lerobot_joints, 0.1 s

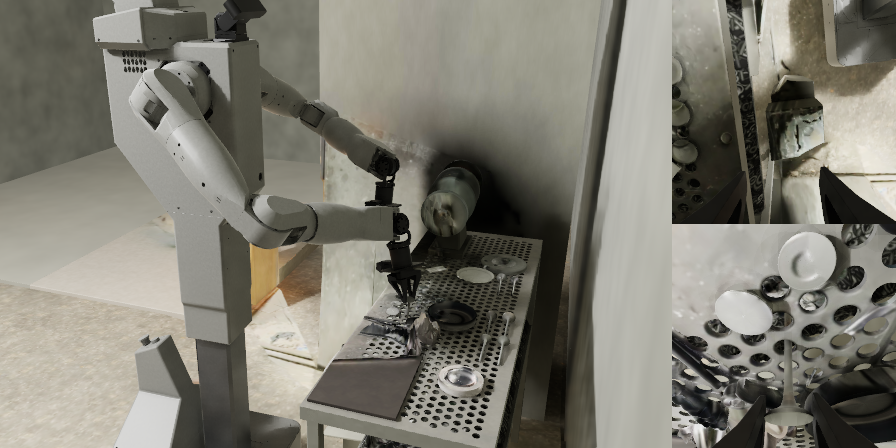R joints -52 -21 82 77 51 -12 78, 604 -12 57, 26 -20 -95, 65 76 1, 28. L joints 30 63 -54 -108 -11 28 71, 453 272 137, -3 -18 -98, -99 14 1, 44. Torso joints -88. Base. Head 0 52. Camera 890 -1572 849, -29 90 -34, 95 30 0
{"right_j1.pos": -51.7, "right_j2.pos": -20.8, "right_j3.pos": 81.9, "right_j4.pos": 76.6, "right_j5.pos": 51.2, "right_j6.pos": -12.2, "right_j7.pos": 78.5, "right_grip.pos": 31, "left_j1.pos": 30.0, "left_j2.pos": 63.5, "left_j3.pos": -54.2, "left_j4.pos": -108.2, "left_j5.pos": -10.8, "left_j6.pos": 28.2, "left_j7.pos": 71.3, "left_grip.pos": 49, "t1.pos": -87.8, "forward.pos": 0.0, "left.pos": 0.0, "turn_left.pos": 0.0, "pan.pos": 0.0, "tilt.pos": 52.0}

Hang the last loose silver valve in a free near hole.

{"right_j1.pos": -50.8, "right_j2.pos": -20.8, "right_j3.pos": 81.0, "right_j4.pos": 76.1, "right_j5.pos": 49.6, "right_j6.pos": -11.0, "right_j7.pos": 78.0, "right_grip.pos": 27, "left_j1.pos": 30.0, "left_j2.pos": 63.5, "left_j3.pos": -54.2, "left_j4.pos": -108.2, "left_j5.pos": -10.8, "left_j6.pos": 28.2, "left_j7.pos": 71.3, "left_grip.pos": 49, "t1.pos": -87.8, "forward.pos": 0.0, "left.pos": 0.0, "turn_left.pos": 0.0, "pan.pos": 0.0, "tilt.pos": 52.0}
